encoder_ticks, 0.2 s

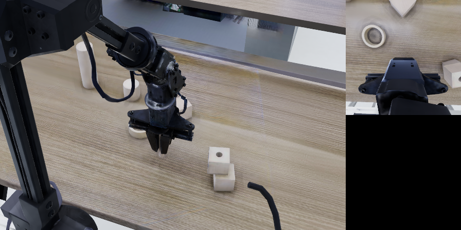R joints -11 3 45 2 40 -14, 232 -42 42, 3 -1 -100, 3 -100 1, 8. Camera -193 -205 567, 66 23 -71, 32 -95 0
1928,2086,2556,2067,2502,1894,8

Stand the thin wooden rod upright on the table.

1933,2092,2564,2071,2490,1892,0
